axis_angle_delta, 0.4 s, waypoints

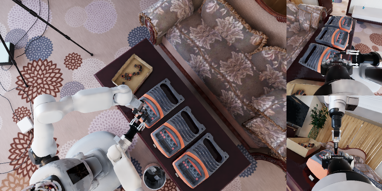R 586 81 168, 93 35 -9, 34 -81 47, 41. L 592 87 171, 21 -42 -88, -92 -40 -3, 19. Camera 500 -24 1447, 11 16 -98, 84 -55 0

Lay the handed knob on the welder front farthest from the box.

right position: 0.4 0.0 -0.1; rotation: 0.92 -0.37 -0.11 0.5; gripper: 0.5
left position: 0.0 -0.1 0.0; gripper: 0.7
